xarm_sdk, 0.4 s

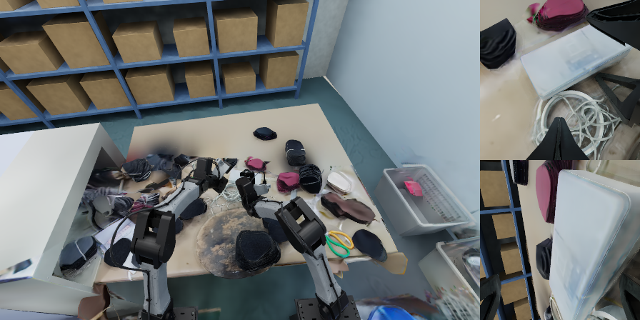R 536 -40 66, 91 -2 -42, -42 1 -91, 98. L 509 65 108, 51 -49 -70, -70 -72 0, 0. Camera -42 3 895, 65 -1 -76, -5 -100 -3
right.set_servo_cartesian([535.6, -40.5, 65.5, -114.9, -0.2, -91.4])
right.set_gripper_position(850)
left.set_servo_cartesian([509.1, 64.6, 107.8, -179.9, -45.3, -44.3])
left.set_gripper_position(0)

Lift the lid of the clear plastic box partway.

right.set_servo_cartesian([545.5, -38.2, 71.6, -115.2, 0.2, -89.9])
left.set_servo_cartesian([508.9, 64.7, 107.7, -179.9, -45.2, -44.2])
